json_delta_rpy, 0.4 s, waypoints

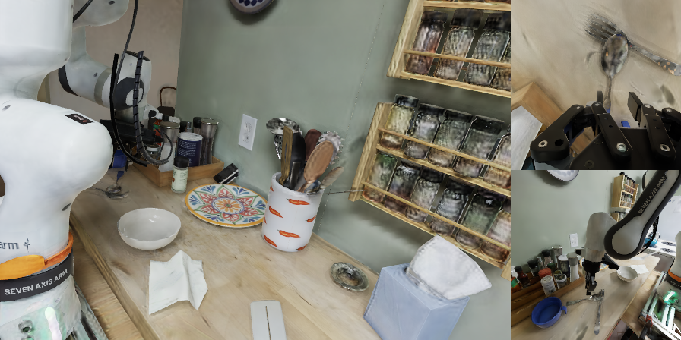R 305 391 70, -3 20 -98, -85 50 13, 39. Camera -84 -513 495, 69 62 -37, 71 -68 17

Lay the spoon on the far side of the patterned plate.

{"arm": {"position": {"x": -1.5, "y": 17.8, "z": -5.5}, "rotation": {"roll": 0.0, "pitch": -0.8, "yaw": 0.6}}}
